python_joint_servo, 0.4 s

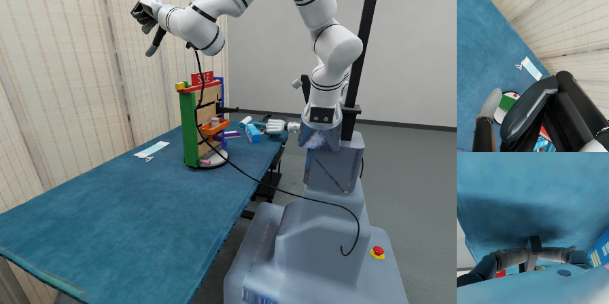R joints -22 -112 30 -66 -112 64 -83, 258 -433 12, 27 -62 -73, 96 25 14, 11, tips -1 98 115, -14 109 147, -15 87 76, -34 79 72, -51 80 66. L joints -58 -27 9 -93 82 78 0, 500 292 507, 64 -28 -72, 47 -60 65, 86, tips 6 72 142, 17 148 151, 21 87 84, 37 78 73, 54 80 67. Camera 1 906 486, 34 -85 -40, -93 -37 -1
right.servo_j([-0.379, -1.955, 0.528, -1.144, -1.951, 1.121, -1.442])
right.gripper.move(0.011)
right.move_thumb(-0.001, 0.098, 0.115)
right.move_index(-0.014, 0.109, 0.147)
right.move_middle(-0.015, 0.087, 0.076)
right.move_ring(-0.034, 0.079, 0.072)
right.move_little(-0.051, 0.080, 0.066)
left.servo_j([-1.011, -0.464, 0.165, -1.617, 1.439, 1.370, 0.002])
left.gripper.move(0.086)
left.move_thumb(0.006, 0.072, 0.142)
left.move_index(0.017, 0.148, 0.151)
left.move_middle(0.021, 0.087, 0.084)
left.move_ring(0.037, 0.078, 0.073)
left.move_little(0.054, 0.080, 0.067)

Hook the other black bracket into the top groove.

right.servo_j([-0.403, -1.920, 0.532, -1.225, -1.941, 1.095, -1.480])
right.gripper.move(0.000)
left.gripper.move(0.089)
left.move_thumb(0.006, 0.073, 0.141)
left.move_index(0.018, 0.148, 0.151)
left.move_ring(0.037, 0.078, 0.072)
